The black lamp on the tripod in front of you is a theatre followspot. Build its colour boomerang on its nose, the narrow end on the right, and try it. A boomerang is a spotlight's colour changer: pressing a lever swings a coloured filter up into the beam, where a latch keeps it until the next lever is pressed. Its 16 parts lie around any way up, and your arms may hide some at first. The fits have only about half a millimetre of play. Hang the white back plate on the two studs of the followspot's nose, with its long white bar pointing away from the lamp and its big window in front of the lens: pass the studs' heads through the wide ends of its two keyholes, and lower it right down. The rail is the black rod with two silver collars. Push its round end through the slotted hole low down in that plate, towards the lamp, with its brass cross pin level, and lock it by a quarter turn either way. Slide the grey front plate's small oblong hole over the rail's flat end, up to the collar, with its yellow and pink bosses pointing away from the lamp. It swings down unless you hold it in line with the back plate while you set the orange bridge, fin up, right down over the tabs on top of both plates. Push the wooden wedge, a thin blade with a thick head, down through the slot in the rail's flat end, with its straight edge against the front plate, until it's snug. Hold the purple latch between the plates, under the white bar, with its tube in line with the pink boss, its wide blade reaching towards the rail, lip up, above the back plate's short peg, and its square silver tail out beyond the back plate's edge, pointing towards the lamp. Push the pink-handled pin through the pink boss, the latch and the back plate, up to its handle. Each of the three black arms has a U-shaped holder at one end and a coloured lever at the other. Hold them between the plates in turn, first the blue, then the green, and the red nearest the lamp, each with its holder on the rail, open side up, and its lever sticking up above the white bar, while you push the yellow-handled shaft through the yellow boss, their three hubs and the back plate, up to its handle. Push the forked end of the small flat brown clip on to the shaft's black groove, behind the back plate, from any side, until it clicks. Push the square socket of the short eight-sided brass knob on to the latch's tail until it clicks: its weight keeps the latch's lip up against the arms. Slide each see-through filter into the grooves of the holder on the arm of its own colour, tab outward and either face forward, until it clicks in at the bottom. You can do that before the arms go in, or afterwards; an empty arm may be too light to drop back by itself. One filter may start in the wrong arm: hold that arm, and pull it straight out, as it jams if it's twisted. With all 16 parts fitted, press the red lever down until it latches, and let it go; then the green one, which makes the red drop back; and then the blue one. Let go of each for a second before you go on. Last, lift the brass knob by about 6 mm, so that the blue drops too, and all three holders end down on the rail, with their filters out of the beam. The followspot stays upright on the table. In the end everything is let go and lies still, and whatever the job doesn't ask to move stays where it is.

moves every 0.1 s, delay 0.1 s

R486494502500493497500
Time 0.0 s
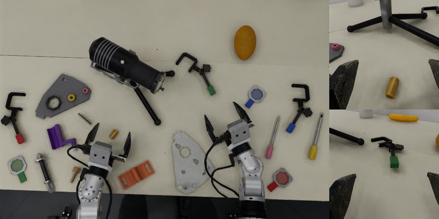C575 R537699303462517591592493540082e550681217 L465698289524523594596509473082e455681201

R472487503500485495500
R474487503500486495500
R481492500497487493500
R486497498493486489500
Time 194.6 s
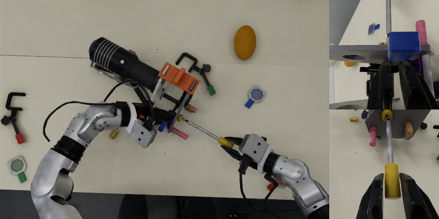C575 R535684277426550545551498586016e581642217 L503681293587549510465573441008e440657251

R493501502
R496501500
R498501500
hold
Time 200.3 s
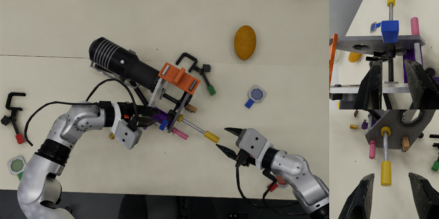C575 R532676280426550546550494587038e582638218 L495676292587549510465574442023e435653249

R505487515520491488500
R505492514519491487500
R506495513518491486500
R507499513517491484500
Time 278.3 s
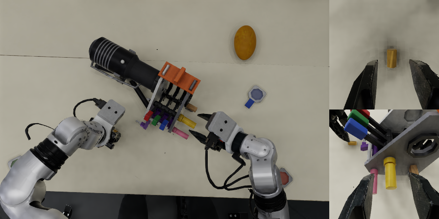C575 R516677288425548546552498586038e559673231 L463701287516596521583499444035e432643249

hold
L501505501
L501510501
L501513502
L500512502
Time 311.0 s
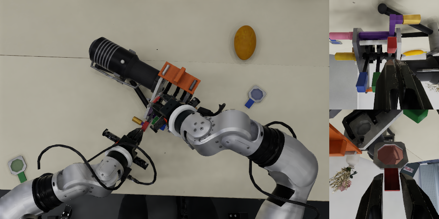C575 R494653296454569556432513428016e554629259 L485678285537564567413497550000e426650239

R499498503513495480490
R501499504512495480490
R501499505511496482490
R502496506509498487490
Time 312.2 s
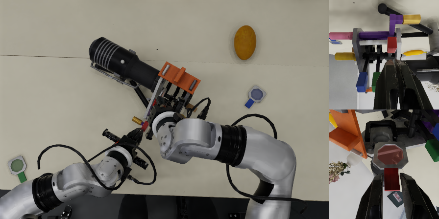C575 R495659297480572566458555427016e543624261 L485678285537564567413497550000e426650239

R500486504503501502490
R500486504503501502490
R500489504
R500493502
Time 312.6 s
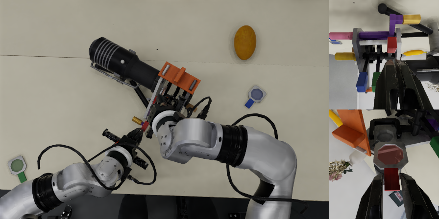C575 R495658298480571567458556429016e543623261 L485678285537564567413497550000e426650239

R500496501
R500498501
hold
hold
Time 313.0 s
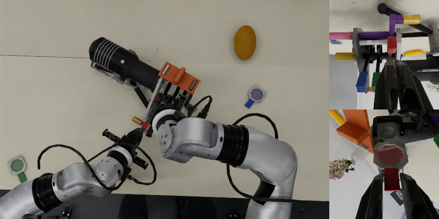C575 R495656299480570568457556429016e543623261 L485678285537564567413497550000e426650239

hold
R500502502
R501505504
R501506504
R501508504501500499490
R501507504
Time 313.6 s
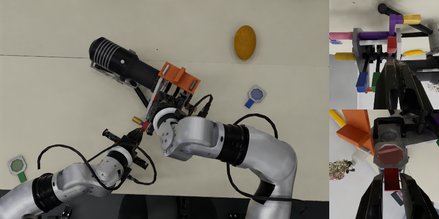C575 R495657300480570569456556430016e543623261 L485678285537564567413497550000e426650239

R501508504e502500500
R500506501e502498499
R500504500
R499502499
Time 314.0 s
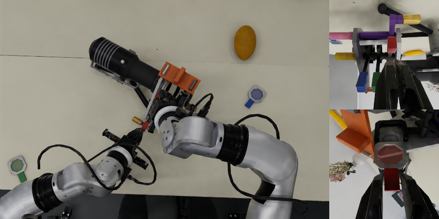C575 R496659301481570569456557430016e543624261 L485678285537564567413497550000e426650239

hold
hold
hold
hold
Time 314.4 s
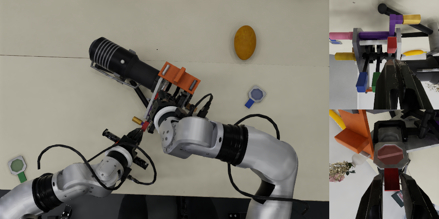C575 R496659301481570569456557430016e543624261 L485678285537564567413497550000e426650239

R500503501
R500505503
R501507504
R502509504
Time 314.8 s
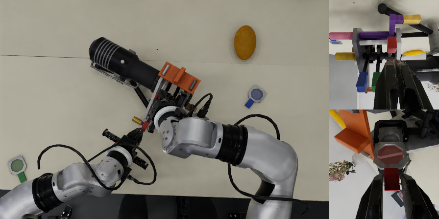C575 R496659301480569569457557430016e543624261 L485678285537564567413497550000e426650239

R501507502
R501504501
R500503500
R500503499
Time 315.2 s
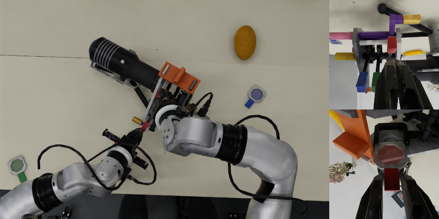C575 R496661302481569569457557431016e544625262 L485678285537564567413497550000e426650239

R500503500
R500503499
R500502499
hold
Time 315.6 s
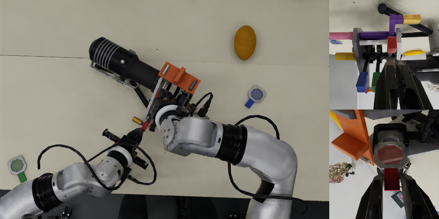C575 R496662302481570569457557430016e544625262 L485678285537564567413497550000e426650239

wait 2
R501505502
R502509505
R503511508
R504511508
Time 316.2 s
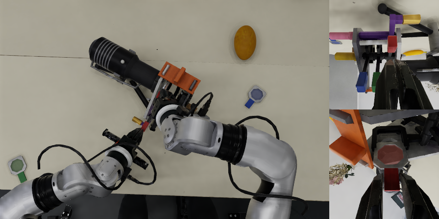C575 R496663303481570569456557430016e544626262 L485678285537564567413497550000e426650239

R503507505
R503506505
R503506505
R503507505
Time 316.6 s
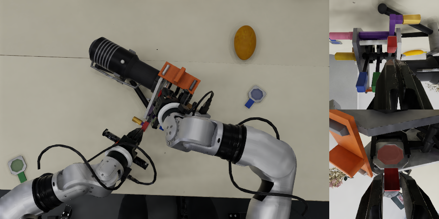C575 R497666305480570569457557430016e545628262 L485678285537564567413497550000e426650239

R503507505
R503507505
R503508505
R502506504
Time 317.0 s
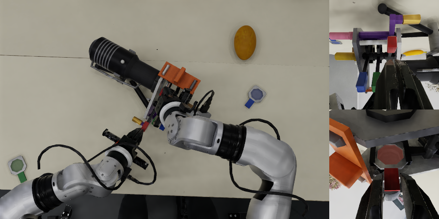C575 R498669306480569569457557430016e545630262 L485678285537564567413497550000e426650239

R502503503
R501501502
R501501501
R501501501
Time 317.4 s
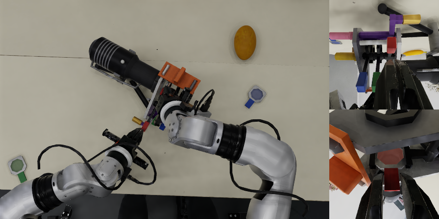C575 R498670307480569569457557430016e546630262 L485678285537564567413497550000e426650239

R501502500
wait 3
R501500500
R500499499
R500499500500500500514
R500500499500500500513
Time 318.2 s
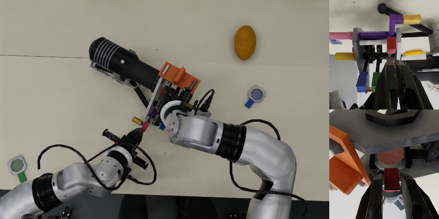C575 R498670307480569569457557430017e546630262 L485678285537564567413497550000e426650239

R500500499500500500511
R499497500
R499496500
R499497500
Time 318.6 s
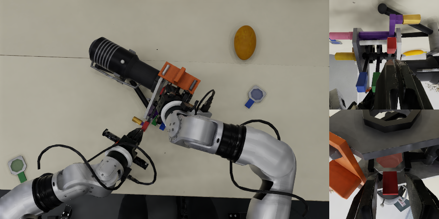C575 R499670307481570569457557430028e546631262 L485678285537564567413497550000e426650239

R499497500
R499497500
R498497500
R501491494
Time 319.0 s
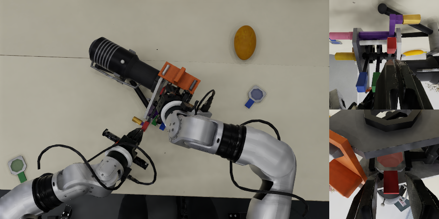C575 R499670307481570569457557430028e546631262 L485678285537564567413497550000e426650239

R504486487
R505482481
R505482479
R499487481501506497472 L493511495493501500500
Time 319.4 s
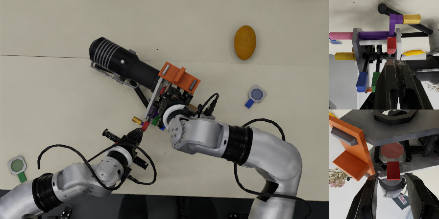C575 R500665303481569570456558431028e546628261 L485678285537564567413497550000e426649238

R494492484502512493472 L486522489485502501500
R490501481497515489485 L479524481479503501540
R495507481492517485500 L479519475478504500540
R498513480489514484500 L472514485482498500540
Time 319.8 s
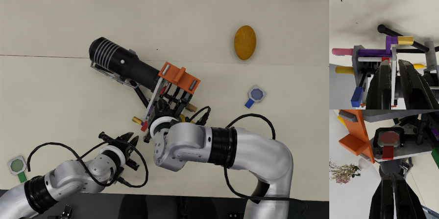C575 R496660297493568573455564437000e539622261 L479684281537575555415503552019e424646236

R502517482489511484500e468480491 L467511497487492500538
R504517485490508486500e474483490 L465509506491488501524
R505519491494505491500 L462509509493487502511
R506522496496504496500 L462509510493486502500
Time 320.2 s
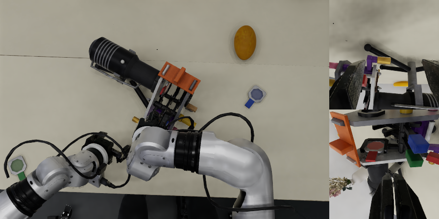C575 R494663291512574566461564434000e528616259 L468688280531583546410509544065e422640231

R505520499498503499500 L459509510494486502500
R501518496e494501499 L457509508495485502500
R498515494e492497497 L455509505495485503500
R498514492 L455508506496485503500
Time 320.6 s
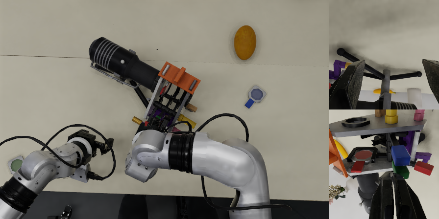C575 R494669288514576563460563433000e526617259 L455692283521587544404509528066e421638230

R498516492 L455507504496486503500
R499516492 L454509500495485503500
R499518492 L453509497494485504500
R500519494e491503498 L454509493494485503500
